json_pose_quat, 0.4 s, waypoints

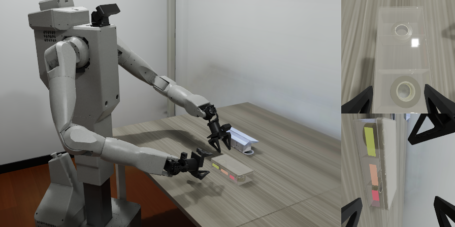R 705 -103 96, 60 77 -19, 11 15 98, 88. L 746 51 106, 52 -42 -74, -63 -78 0, 63. Camera 1060 -1587 901, -33 88 -34, 94 35 0
{"right": {"position": [0.705, -0.103, 0.096], "rotation": [0.208, 0.249, 0.729, 0.602], "gripper": 0.088}, "left": {"position": [0.746, 0.051, 0.106], "rotation": [0.117, 0.880, -0.311, 0.339], "gripper": 0.063}}

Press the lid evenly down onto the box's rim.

{"right": {"position": [0.705, -0.103, 0.097], "gripper": 0.090}, "left": {"position": [0.740, 0.055, 0.128], "rotation": [0.121, 0.873, -0.310, 0.356], "gripper": 0.090}}
